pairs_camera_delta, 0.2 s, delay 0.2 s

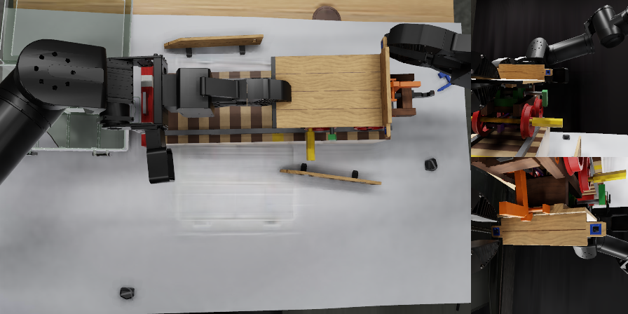R 215 -157 554, -97 -25 4, -3 -7 -100, 22. L 64 -89 572, 100 -2 -3, 3 5 100, 4. Camera 699, 9 -7 -99

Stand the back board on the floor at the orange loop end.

R: position x=+13 y=+3 z=-1 rotation rx=+0.0 ry=-0.2 rz=+0.1 grip=+1 | L: position x=+0 y=+0 z=+0 grip=-4
